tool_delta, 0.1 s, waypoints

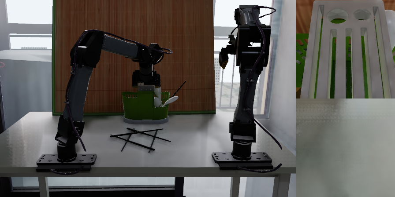R 371 187 1228, -3 90 44, 100 2 2, 93. L -10 295 1348, 0 67 74, 100 0 0, 76. Camera 483, 0 26 97, 100 0 0

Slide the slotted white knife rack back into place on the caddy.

R500500500 L498499496500499501490
